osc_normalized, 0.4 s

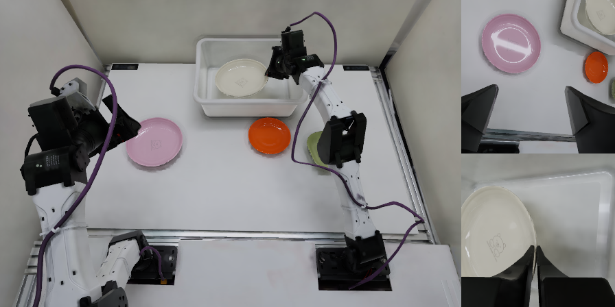R 635 -83 112, 71 28 -65, 4 -93 -35, 3. L 262 320 296, 81 -6 -59, 23 -88 41, 87. Camera -98 45 877, 46 1 -89, 1 -100 0

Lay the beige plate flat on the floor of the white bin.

[0.035, 0.013, -0.120, -0.009, -0.033, 0.029, 1.00, 0.000, 0.000, 0.000, 0.000, -0.004, -0.001, -0.99]
